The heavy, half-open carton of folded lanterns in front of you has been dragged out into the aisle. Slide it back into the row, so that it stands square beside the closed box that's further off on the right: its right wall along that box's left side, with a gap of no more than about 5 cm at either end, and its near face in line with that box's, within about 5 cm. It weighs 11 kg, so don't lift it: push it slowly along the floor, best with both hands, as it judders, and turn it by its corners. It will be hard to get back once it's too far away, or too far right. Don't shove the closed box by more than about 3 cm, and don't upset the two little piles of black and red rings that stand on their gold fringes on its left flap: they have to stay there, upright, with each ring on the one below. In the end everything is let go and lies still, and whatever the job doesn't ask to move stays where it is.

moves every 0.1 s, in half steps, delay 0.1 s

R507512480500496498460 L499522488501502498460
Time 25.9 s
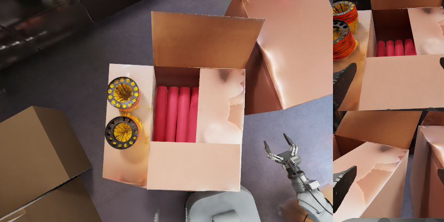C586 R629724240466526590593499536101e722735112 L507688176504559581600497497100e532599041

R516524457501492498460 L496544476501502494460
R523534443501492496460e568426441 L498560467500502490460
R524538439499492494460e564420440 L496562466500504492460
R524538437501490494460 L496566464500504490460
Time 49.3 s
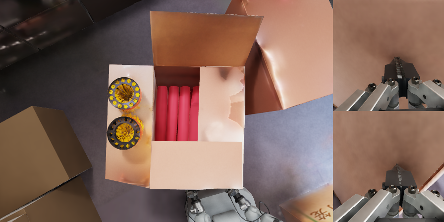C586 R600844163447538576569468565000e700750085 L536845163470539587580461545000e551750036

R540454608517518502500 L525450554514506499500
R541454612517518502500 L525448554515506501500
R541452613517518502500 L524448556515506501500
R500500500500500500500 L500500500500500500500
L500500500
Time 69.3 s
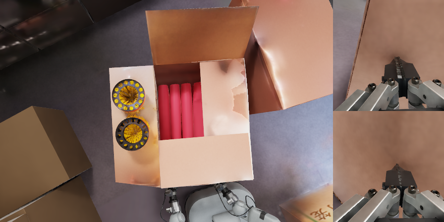C586 R581847170447540575568467565000e687757095 L505844166483538591585459533000e531747040

R480480494501498506500 L488494501
R486488503 L489496507
R491482521503500503500 L487480524504500501500
R490470535505502505500e499502523 L482464537509498502500
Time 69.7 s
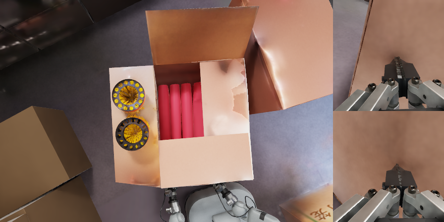C586 R578844171446538575569468565000e687757096 L504843166483538591586460532000e531747040

R490466544508504506500 L477450551513498503500
R490460552510504506500 L472434564515498505500
R491456556510506506500 L469430567517498504500
R490454560510506508500 L468426571517498504500e503512522
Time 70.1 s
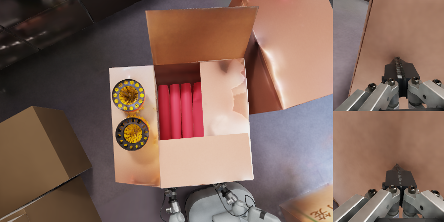C586 R578844172446537576569468565000e687757097 L504843166483538591586460533000e531747040

R488454561510508508500 L464426574518498506500e503512522
R486452563510508508500 L463424577520498506500
R500500500500500500500 L500500500500500500500
R500500500 L500500500500500500500
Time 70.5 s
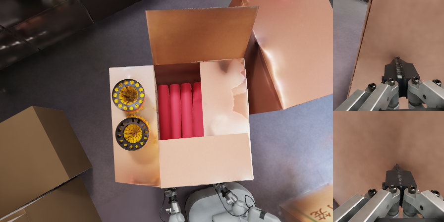C586 R579844171446538576569468565000e687757097 L505843165484538591586460532000e532747039

R500498498 L495486515
R498500490 L496496501
R496500491
R494498493
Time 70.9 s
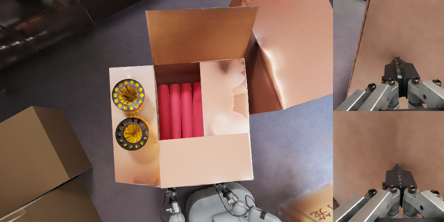C586 R580845171447538576569468564000e687757097 L505843165484537591586460532000e533747039

R494498493
R484496492 L489504498
R472496488499496502500 L485510495498496500500
R476494495 L484506504
R487494507 L493498512
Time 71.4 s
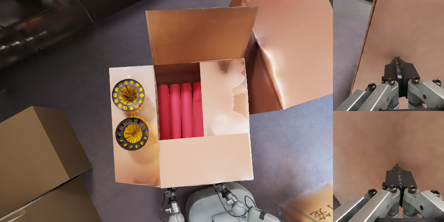C586 R578845170446538575569468565000e687757097 L503844165483538591585460533000e532747039

R492482527502500501500 L492480529505500503500
R493472541505504503500 L488464538509500504500
R495468547508506506500 L483452549513500503500
R494456563510508508500e495502530 L478436563515500505500
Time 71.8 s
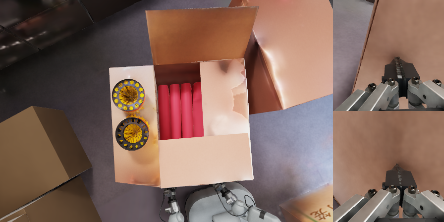C586 R577844172446538575568468566000e687757098 L502843166482538591586460533000e532747040

R493454567510508508500e496502534 L476432565515498505500
R492452570512506505500 L474428570517498504500
R490452572512508507500 L472428572518500506500
R489450573510510508500 L471426575518500506500
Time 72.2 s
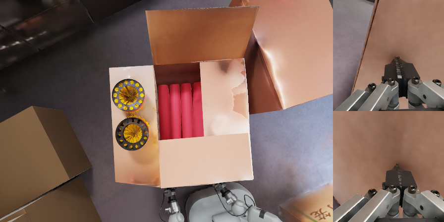C586 R577844172446538575569468566000e687757099 L502843166482538591585460534000e532747040

R490450572510510508500 L472426572520500506500e500512525
R500500500500500500500 L500500500500500500500
R500500500500500500500
R499494506 L498492507
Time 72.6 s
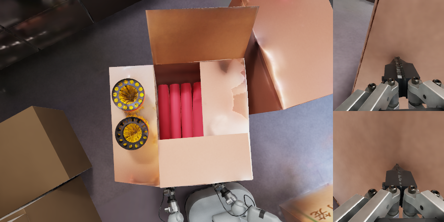C586 R577844172446538575569468565000e687757099 L501843166482538591585460534000e533748040

R499496506 L498492507
R499496506 L498492509
R497498503 L501496504
R494500499 L504500501504502499500
R493498506 L504496507
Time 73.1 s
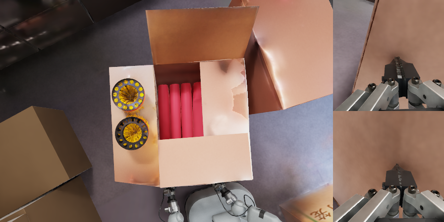C586 R577844172446537576569468565000e687757099 L502843166482537591586460533000e533748040

R493496512 L501496512
R490484529503500503500 L494478528505500503500
R488470544505502505500 L486460544509498504500
R487458559508504506500 L479442558513498503500
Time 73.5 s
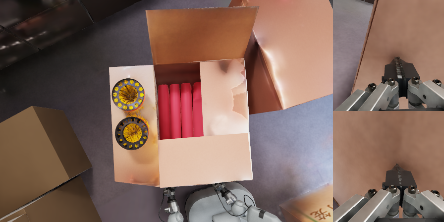C586 R577844172446537575569468565000e687757099 L502843166482538591586461533000e533748040

R485446574510508508500 L473424574519498504500
R484440580513508509500 L470416579520498506500
R500500500500500500500 L500500500500500500500
R500500500 L500500500
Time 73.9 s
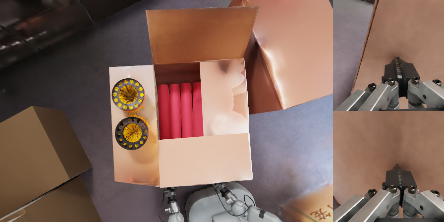C586 R577844172446538575569468565000e687757100 L502844164482539590585460534000e533747039

R500500500 L498490511
L501506494
L501506494
L501508494
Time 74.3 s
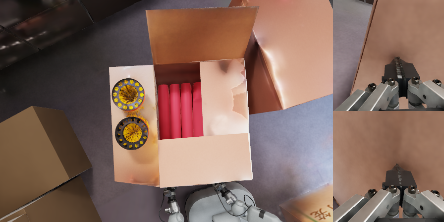C586 R577844172446537575569468565000e686757099 L502842166482537591585460533000e533747040

L501508494
R496502499 L502516491
R493504496 L504524489496502499500
R492502502 L503516497
R492496510 L502504508
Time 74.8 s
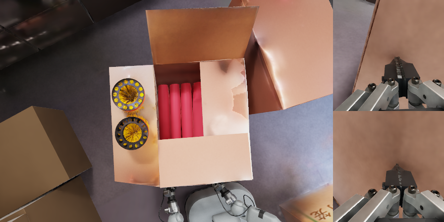C586 R577844172446537576569468565000e686757099 L502844165483538591585460533000e533748040

R491482525503500503500 L493482524504500501500
R489470540505502505500 L486464538509500504500
R488458554508504506500 L481450548514498505500
R486446569510506508500 L474434562518498506500
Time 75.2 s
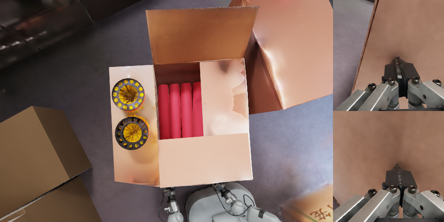C586 R577844172446538575569468565000e686757100 L501844166483538591586460533000e533748040

R485440576513508509500e492504537 L471426569518498506500
R483436584513508511500e491504539 L469418575520498506500
R481434585515508511500 L465416578520498507500
R500500500500500500500 L500500500500500500500
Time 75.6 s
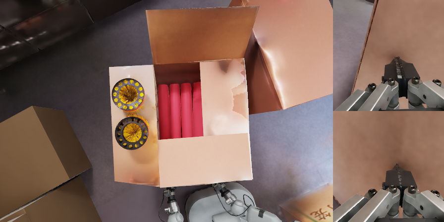C586 R576844172446538575569469565000e686757101 L501843166482537591586461533000e533748040

R500500500500500500500 L500500500
R503506495 L497490513
R508510484
R507508486 L500504498
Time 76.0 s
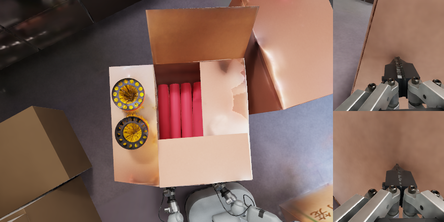C586 R578845171447538576570468565000e686757101 L501843166482538591586460533000e533748040

R502504489 L500504498
R497500495
R497500495
R497500495
R501500487 L502504489
R507500480 L502506481
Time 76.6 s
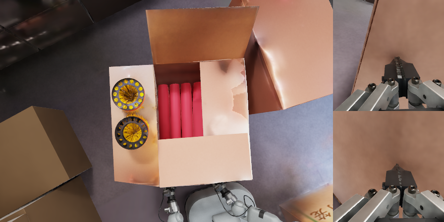C586 R578845170447538576569468565000e687757100 L501843166482538591586460533000e533747040

R506500482 L500506484
R508500492 L500504492
R510496500
R514498499 L500500500
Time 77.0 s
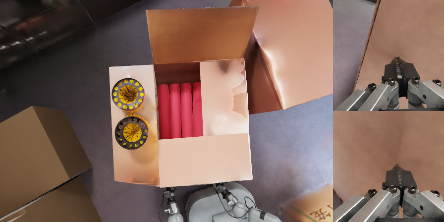C586 R580846168446538575569468565000e688757099 L501844164482538591586460533000e533747039

R512498499 L500502498
R512498499
R513500501 Le513506501
R508500500 Le515506503
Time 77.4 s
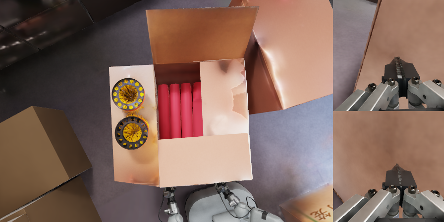C586 R583846168446538575569468565000e690756099 L501844164483538591586461533000e533747039

hold
L501504498
L501504498
hold
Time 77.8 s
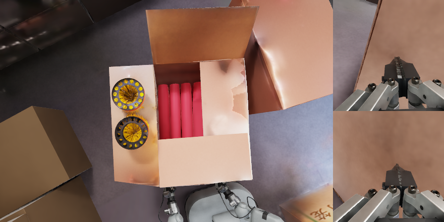C586 R583846168446538575569468565000e691756099 L501844164482538591586460533000e535748039

hold
hold
hold
hold
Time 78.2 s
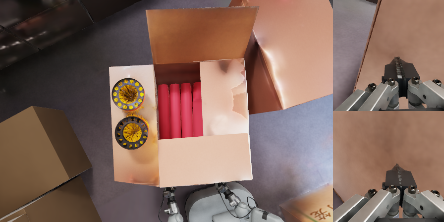C586 R584846168446538575569468565000e691756099 L501844164482538591586460533000e535748039

R502500491 L502500489
R502500481 L502500481
R499498494 L502498489
R495494512500502500500 L499496504
R495492524 L497494515
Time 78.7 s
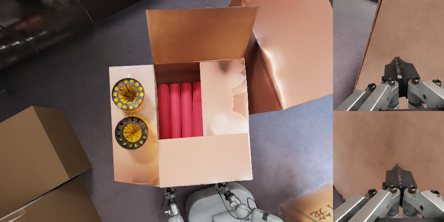C586 R584846167447539575569469565000e691756099 L502845161483538591586460533000e535747038

R495492522 L498494517
R494494520 L499496521
R496496519 L501498522
R497496521 L501496520
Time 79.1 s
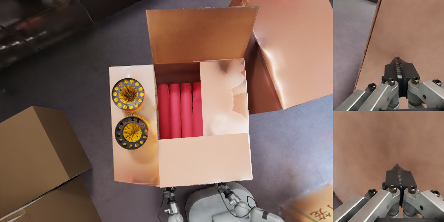C586 R583845171447538576570469564000e691756100 L501844165482538591586460533000e535748040

R499494521 L500496516
R499490521502502501500 L496488517502500501500
R497488521505504503500 L495480522506500501500
R496484526505504503500 L493476522507498502500
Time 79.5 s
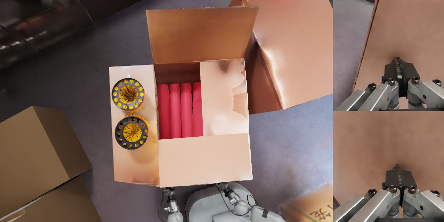C586 R583844173447538576570469564000e691756101 L501844167482538591586460533000e535749041

R495480532505504503500 L490470529507498502500
R495476538507504502500 L486462534509500502500
R494472545507504504500 L483456541511500504500
R494468551507506504500 L480450546514500505500
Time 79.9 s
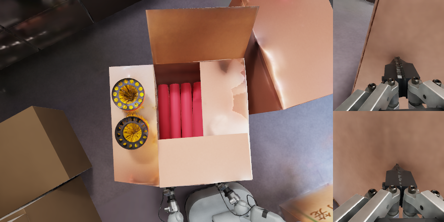C586 R583844173447538576570469564000e691756101 L501844167482538591585460534000e535749041

R493462557509506504500 L478442553514498505500
R494460559510506506500 L476440555515498505500
R493458563510506506500 L475436557515498505500
R493456565510508506500 L474432562518498506500
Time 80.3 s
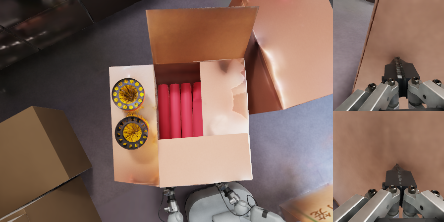C586 R583844173448538576570469564000e691756101 L501844167482538591585460533000e535749041

R492454570512508507500 L472428564518498506500
R493450574512508507500e491504531 L471424567518498506500
R491448576512508507500e493504532 L469420569520498506500
R490446578512508507500 L468418573520498507500
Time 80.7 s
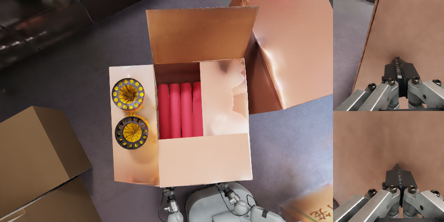C586 R583844173447538576570469564000e691756101 L501843167482538591585460534000e535749041

R500500500500500500500 L500500500500500500500
R500500500500500500500 L500500500500500500500
R502500500
L501502496
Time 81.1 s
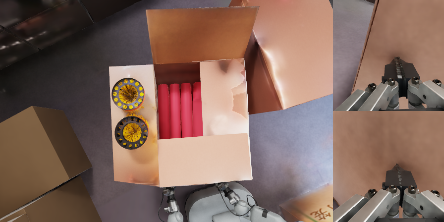C586 R583843173448537577571469564000e691756102 L501844166482538591585460534000e535749041

hold
hold
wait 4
R499506496 L503508495
R496514491501498498500 L506514490
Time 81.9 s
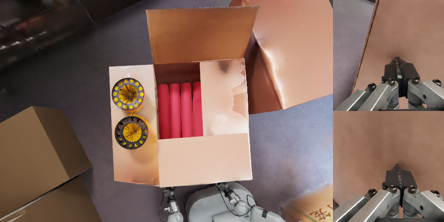C586 R583844172448537577571469563000e691756101 L501844166482538591585460534000e535748040

R497508497 L501506498
R498498507 L498492511
R498490517 L496484517
R498488519 L492482518
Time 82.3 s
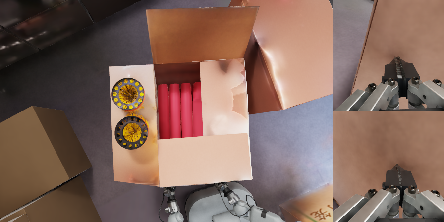C586 R583845173448537576570468564000e690756102 L501844166482539590585460534000e535749041

R499480529503504503500 L488472528507500502500
R499470546507506504500 L484460537511500504500
R498460560510508506500 L477444551515500505500
R495450575512510507500 L472428564518498506500
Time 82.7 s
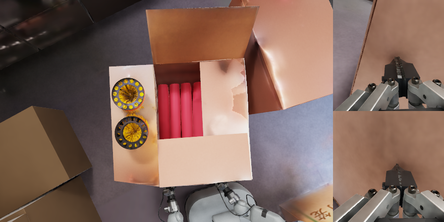C586 R583845173447538576570468564000e690756102 L501844167483539591585460533000e535748041

R496442585513510509500 L468416573520498507500
R494434596515512511500 L465404585523498509500
R494426604517514510500 L462394591527498508500
R500500500500500500500 L500500500500500500500
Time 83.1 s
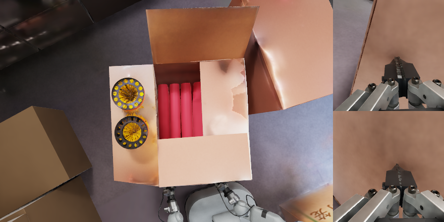C586 R582844173448538577570468563000e690756102 L500843167482538591585460534000e535748041

R500500500 L500500500500500500500
R500498510 L501496504
L499496504
R501504496
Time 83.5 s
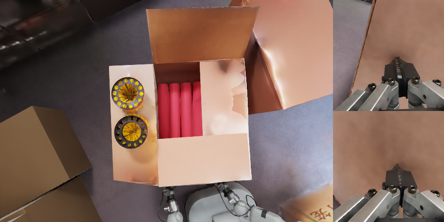C586 R583845172448538576570468564000e690756101 L500842168482537591585460533000e534749041

R499500496
R499500496
hold
hold
